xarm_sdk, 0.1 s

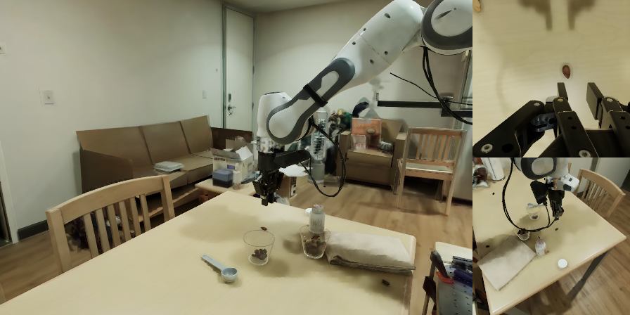R 616 -32 109, 2 -1 -100, 19 98 -1, 27. Camera 226 758 471, 53 -81 -24, -84 -55 0
arm.set_servo_cartesian([616.2, -32.4, 109.3, -179.6, 1.2, 169.0])
arm.set_gripper_position(257)

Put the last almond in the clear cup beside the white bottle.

arm.set_servo_cartesian([621.6, -31.8, 102.3, -179.6, -0.3, 171.7])
